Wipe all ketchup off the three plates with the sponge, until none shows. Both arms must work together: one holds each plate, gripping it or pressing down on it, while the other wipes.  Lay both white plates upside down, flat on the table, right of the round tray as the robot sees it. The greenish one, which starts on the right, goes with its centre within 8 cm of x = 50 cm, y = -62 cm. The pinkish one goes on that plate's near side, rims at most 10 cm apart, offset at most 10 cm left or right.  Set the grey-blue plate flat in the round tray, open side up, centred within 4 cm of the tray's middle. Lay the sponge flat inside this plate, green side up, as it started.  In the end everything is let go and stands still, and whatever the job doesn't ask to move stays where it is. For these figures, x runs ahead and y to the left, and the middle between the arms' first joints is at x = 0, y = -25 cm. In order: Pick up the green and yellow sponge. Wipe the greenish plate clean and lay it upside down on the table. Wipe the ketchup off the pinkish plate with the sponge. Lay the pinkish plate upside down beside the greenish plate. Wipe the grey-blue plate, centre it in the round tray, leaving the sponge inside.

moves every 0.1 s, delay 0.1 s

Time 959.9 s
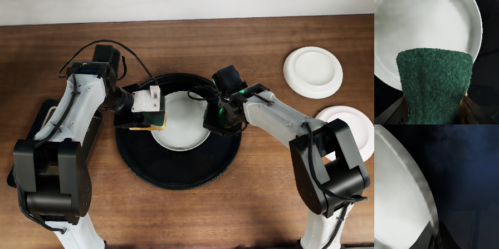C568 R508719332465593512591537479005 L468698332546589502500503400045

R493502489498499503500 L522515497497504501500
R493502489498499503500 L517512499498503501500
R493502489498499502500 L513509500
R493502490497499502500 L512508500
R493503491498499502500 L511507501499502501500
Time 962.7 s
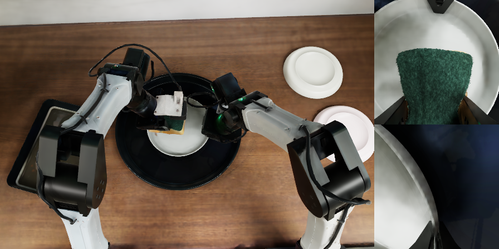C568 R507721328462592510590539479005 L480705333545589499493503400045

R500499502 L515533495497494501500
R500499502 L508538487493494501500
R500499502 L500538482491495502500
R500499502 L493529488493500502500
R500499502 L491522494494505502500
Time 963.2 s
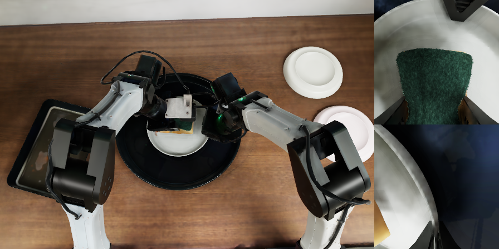C568 R507721328462592510590539479005 L484714335545589502497503400045

R500499502 L491516502496511502500
R500499502 L493509510499517501500
R500499502 L495506514500519500500
R500499502 L497507516501520499500
R500499502 L496508509501512499500
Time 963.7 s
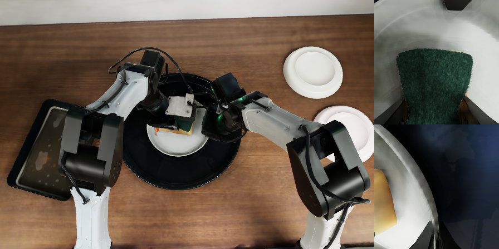C568 R507721328462592510590539479005 L485717339543590490479498402045

L493509500501505499500
L490509488499495500500
L488509481498488500500
L488507474496483501500
R501498501 L488507469493480502500
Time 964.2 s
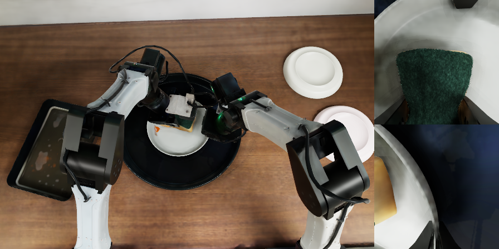C568 R507721329462592509590539479005 L486717339546589498482507402045

L488509474491486502500
R501498501 L489510480490493503500
R501498501 L491511492493504503500
R501498501 L491511500494511503500
R500498501 L495511508497516502500
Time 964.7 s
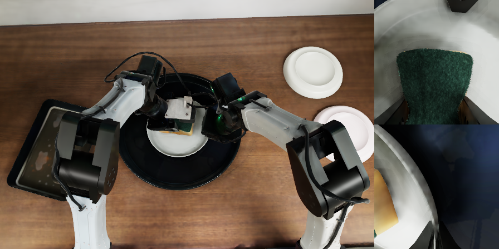C568 R507721328462592509590539479005 L485717336545589495488501401045

R500498501 L497510513499518501500
L497503510500514500500
L497496505501510500500
L495480498501503500500
L494464494501498500500
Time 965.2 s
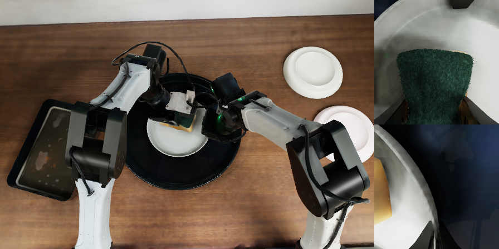C568 R507721328463592509590538479005 L486716341543589488473500404045

L493457492501496500500
L493449496503495500500
L494460499503496499500
L494475501503497500500
L494486499
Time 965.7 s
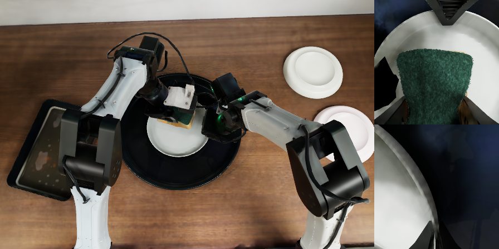C568 R507721328463592509590538479005 L485706339543589489476500403045

L494488498
L494488498
L494488498
L495489498
L496493499
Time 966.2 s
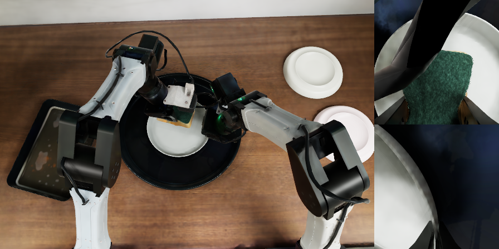C568 R507721328463592509590538479005 L485703339543590491477501403044

L496499498
L498502498
L499503498
L499503497
L500503498
L500503498
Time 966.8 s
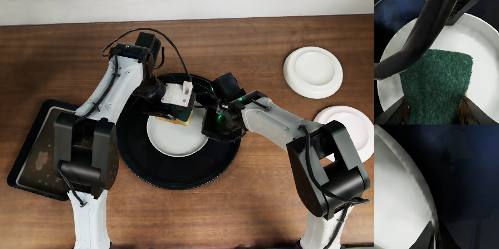C568 R507721329463592510590538479005 L484702339543590491478501403044

L500502499
L500502499
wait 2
L503510496
L505519494
L507524493
L509521495
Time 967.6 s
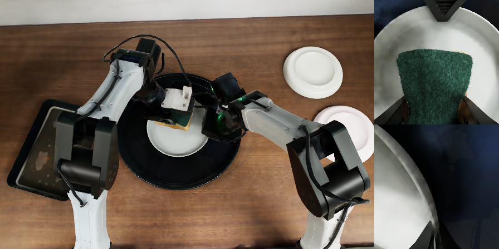C568 R507721329463592510590538479005 L483708336543590489479499402044

L509517496500501499500
L510514496
L511512497
L511512496500503499500
L510512497
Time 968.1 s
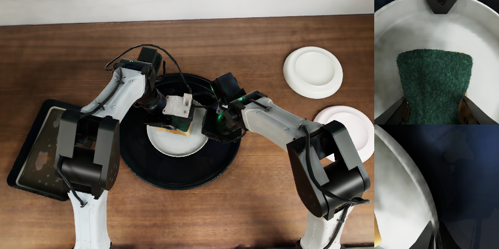C568 R507721329463592510590538479005 L484713335543590490479499402044

L509513498
L508515498
L508516498
L508515497
L508513497
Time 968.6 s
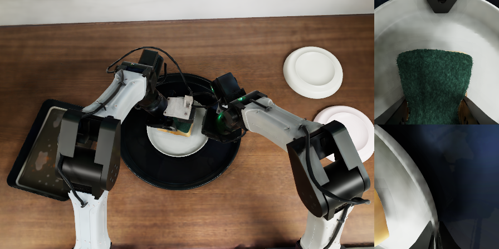C568 R507721329463592510590538479005 L484714335543590491479501402044

L508513497
L508512497
L507512497
L508512497
L506511497
L504507498
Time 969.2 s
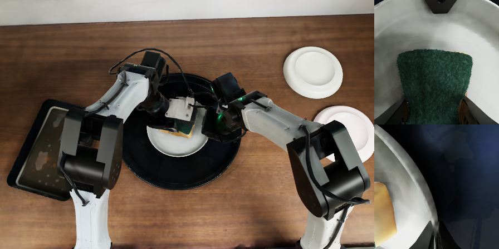C568 R507721329463592510590538479005 L486717335543590490478500403044

L503503499
L502502499
L502502499
L502502499
L502501499
